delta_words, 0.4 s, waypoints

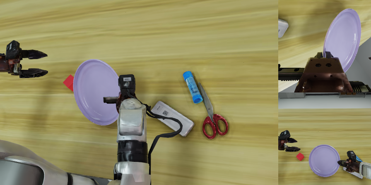R -320 619 359, -46 60 65, -85 -51 -12, 4. L -547 540 480, 77 61 18, -28 8 96, 64. Camera 733, -35 81 47, 92 40 0

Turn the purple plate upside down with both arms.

R left 4 up 31 away 26 tipaway 18 ccw 6 tipright 7 close 4 L right 33 up 23 near 10 tipnear 1 cw 12 tipright 1 open 1
